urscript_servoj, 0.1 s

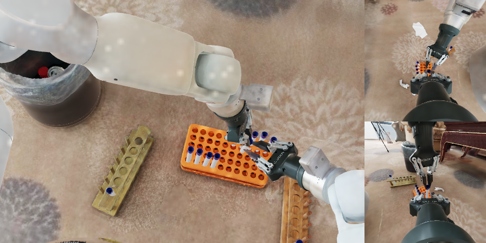R joints -52 63 5 82 -3 -11 -47, 470 -59 200, 34 70 -63, 92 -39 6, 24. L joints -27 -75 98 -78 -69 27 20, 470 -50 235, 2 -34 -94, -100 -4 0, 15. Camera 87 -15 1212, 36 12 -92, 31 -95 0
servoj([-0.9099, 1.1016, 0.0897, 1.4338, -0.0603, -0.1958, -0.8263]) # right
rq_move(195) # right
servoj([-0.4756, -1.3117, 1.7089, -1.3642, -1.1995, 0.4723, 0.3432]) # left
rq_move(218) # left

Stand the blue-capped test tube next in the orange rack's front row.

servoj([-0.8944, 1.1260, 0.0781, 1.4042, -0.0684, -0.1862, -0.8176]) # right
rq_move(201) # right
servoj([-0.4843, -1.3176, 1.7218, -1.3648, -1.2075, 0.4663, 0.3392]) # left
rq_move(255) # left
